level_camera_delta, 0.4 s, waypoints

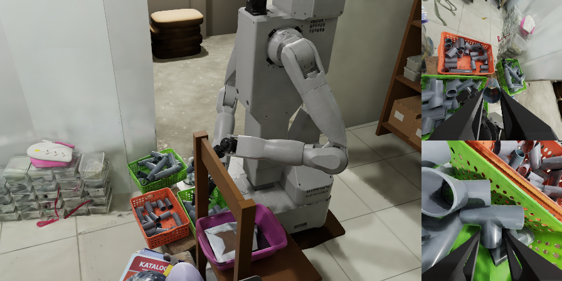R -73 1372 1406, -52 73 -45, -82 -27 51, 44. L -74 1100 1398, -74 65 14, -29 -50 81, 30. Base. Camera 1411, 0 56 83, 100 0 0

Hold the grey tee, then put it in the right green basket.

R501496497500500500456 L500500500500500500470
